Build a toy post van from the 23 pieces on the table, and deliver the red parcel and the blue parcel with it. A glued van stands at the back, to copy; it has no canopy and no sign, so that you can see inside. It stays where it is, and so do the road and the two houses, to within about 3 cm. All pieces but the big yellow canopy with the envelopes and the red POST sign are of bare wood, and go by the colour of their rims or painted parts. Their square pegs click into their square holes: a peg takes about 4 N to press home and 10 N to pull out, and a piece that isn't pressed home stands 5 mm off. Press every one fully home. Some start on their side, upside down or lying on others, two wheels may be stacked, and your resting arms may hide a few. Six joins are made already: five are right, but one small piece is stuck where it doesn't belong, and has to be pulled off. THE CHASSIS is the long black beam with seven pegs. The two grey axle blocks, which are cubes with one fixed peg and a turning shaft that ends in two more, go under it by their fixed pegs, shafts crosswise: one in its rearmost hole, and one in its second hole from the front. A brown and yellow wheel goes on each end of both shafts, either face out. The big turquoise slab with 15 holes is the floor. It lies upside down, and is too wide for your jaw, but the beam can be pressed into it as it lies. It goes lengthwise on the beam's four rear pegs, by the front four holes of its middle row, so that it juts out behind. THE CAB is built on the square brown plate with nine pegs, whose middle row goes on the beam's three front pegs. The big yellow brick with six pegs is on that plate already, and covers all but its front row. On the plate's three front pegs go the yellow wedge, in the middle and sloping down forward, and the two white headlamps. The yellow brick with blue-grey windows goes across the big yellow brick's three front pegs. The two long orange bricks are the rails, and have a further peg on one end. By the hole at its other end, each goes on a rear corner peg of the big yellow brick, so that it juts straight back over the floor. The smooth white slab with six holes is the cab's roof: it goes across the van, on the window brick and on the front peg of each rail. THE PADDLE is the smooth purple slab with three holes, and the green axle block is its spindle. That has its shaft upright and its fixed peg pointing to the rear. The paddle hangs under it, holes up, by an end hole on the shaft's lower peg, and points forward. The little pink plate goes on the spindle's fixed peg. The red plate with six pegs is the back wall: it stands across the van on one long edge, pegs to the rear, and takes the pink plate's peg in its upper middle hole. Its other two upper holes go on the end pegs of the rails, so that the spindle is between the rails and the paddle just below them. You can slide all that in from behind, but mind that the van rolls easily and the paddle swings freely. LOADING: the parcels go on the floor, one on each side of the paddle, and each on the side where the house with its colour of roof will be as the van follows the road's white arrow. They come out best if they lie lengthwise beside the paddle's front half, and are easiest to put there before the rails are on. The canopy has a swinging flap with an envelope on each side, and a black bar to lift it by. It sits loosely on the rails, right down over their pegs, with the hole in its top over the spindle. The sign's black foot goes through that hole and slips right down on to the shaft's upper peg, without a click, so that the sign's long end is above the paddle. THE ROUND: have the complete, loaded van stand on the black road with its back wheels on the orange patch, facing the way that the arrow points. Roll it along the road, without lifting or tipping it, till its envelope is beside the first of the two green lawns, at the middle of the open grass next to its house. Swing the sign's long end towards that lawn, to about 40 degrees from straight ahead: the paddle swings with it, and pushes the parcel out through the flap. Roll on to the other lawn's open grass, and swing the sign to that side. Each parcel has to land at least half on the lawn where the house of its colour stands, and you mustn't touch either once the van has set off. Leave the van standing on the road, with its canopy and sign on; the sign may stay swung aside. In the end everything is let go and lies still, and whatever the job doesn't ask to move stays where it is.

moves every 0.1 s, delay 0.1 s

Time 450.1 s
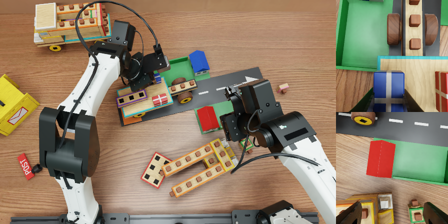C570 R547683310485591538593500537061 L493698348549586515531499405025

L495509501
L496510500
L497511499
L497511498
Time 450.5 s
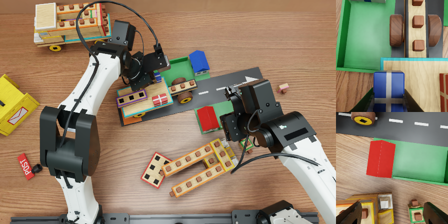C570 R547683310485591538593500537061 L494699349549585516531500405025

L496512497
L496512496
L496512495
L496512495
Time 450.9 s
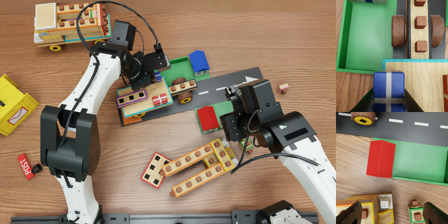C570 R547683310485591538593500537061 L494699350549585517531501405025

L496510495
L496510495
L496510496
L496508497
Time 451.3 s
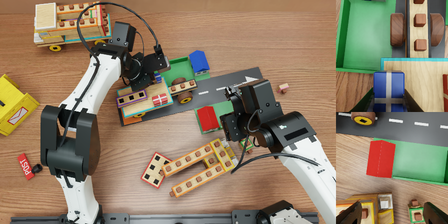C570 R547683310485591538593500537061 L494701349549586516531500405025

L497504499
L497502499
L497501500
L498501500
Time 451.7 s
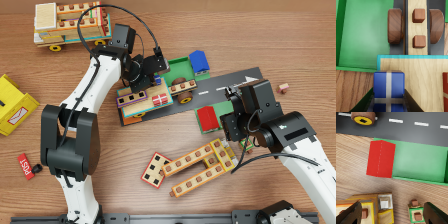C570 R547683310485591538593500537061 L493702348550585515531499405025

L498501500
L498501500
L498501500
L498501500
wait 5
L498501500500499501531
L498501500500499501531
L499500500500499500523
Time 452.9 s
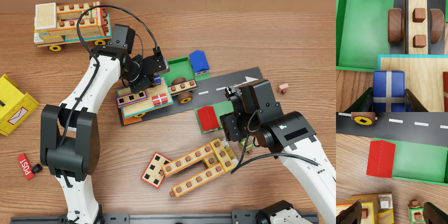C570 R547683310485591538593500537061 L492703348549586515532499405053

L503496502
L504496501
L503496501
R512504496498512502500 L499489500
R523507492495522503500 L495483497
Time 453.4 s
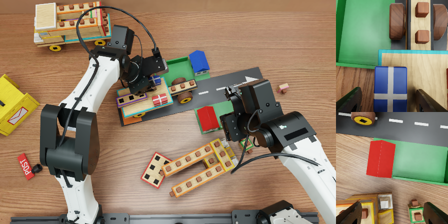C570 R548683310485591538594500535061 L492703348549586516532499405054

R540513485491539507527 L491476496
R551516479489552509527 L489468498
R558518476489561510513 L491461502505501499500
R559518476489564511500 L494456505507502498500
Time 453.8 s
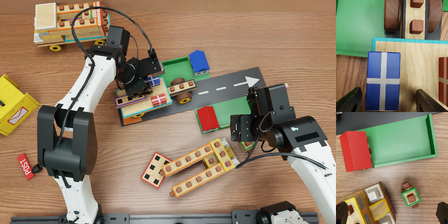C570 R562688305494595532599509490087 L488701345547587511534494406054

R559519476490566511500 L498450506508502498500
R558519475491566511500 L499447505507502498500
R557519474491566510500 L501456506507502498500
R557519473492565510500 L502466507508502497500
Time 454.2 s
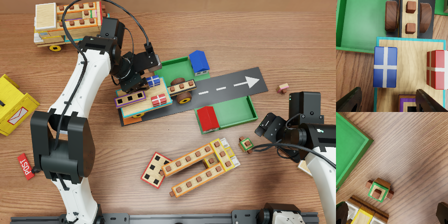C570 R583694299503597522567514427087 L487692346547587512533495406054

R556520473491565510500 L501476504506501498500
R554522472491565511500 L501479502505501498500
R553522473491564510500 L502480502505501498500
R553520475493564509500 L502479502505501498500
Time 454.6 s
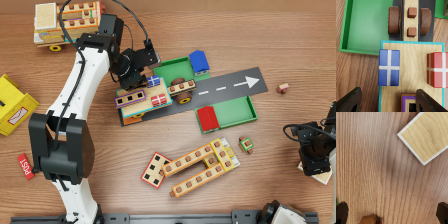C570 R603702289503600508502508400087 L487691346547587513533496406054

R548519482495557507500 L502481502504501498500
R545516489497551504500 L502486502503501498500
R531513496499535502500 L501494501
R519511500500521500500
